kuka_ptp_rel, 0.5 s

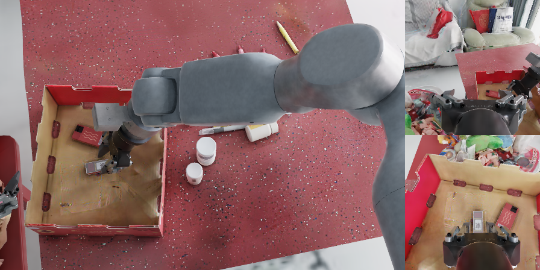R joints -161 -86 84 63 69 -16 -24, 467 160 26, 0 50 -87, 100 0 0, 37. L joints 101 -40 -54 -127 -52 32 1, 419 314 236, 79 -24 -57, -28 -96 1, 101. Camera 108 16 1035, 35 -7 -93, -19 -98 0

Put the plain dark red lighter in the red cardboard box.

R: PTP_REL {A1 13.58, A2 6.61, A3 -2.99, A4 7.02, A5 -6.19, A6 2.84, A7 -14.73}
R: GRIP(38.4)
